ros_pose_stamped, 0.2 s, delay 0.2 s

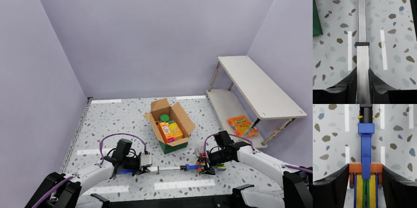R 166 -168 48, -1 76 -65, 100 -1 -2, 52. L 170 94 49, -1 -86 -51, -100 2 -1, 19. Camera -89 68 812, 68 -4 -73, -6 -100 0
right_pose: {position: {x: 0.1661, y: -0.1676, z: 0.0476}, orientation: {x: -0.648, y: -0.635, z: -0.291, w: 0.302}}
right_gripper: {position: 0.0520}
left_pose: {position: {x: 0.1701, y: 0.0941, z: 0.0486}, orientation: {x: 0.609, y: -0.621, z: 0.347, w: 0.349}}
left_gripper: {position: 0.0195}

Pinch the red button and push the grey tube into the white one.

right_pose: {position: {x: 0.1682, y: -0.1699, z: 0.0477}, orientation: {x: -0.649, y: -0.642, z: -0.292, w: 0.285}}
right_gripper: {position: 0.0106}
left_pose: {position: {x: 0.1682, y: 0.0980, z: 0.0476}, orientation: {x: 0.618, y: -0.617, z: 0.339, w: 0.350}}
left_gripper: {position: 0.0000}
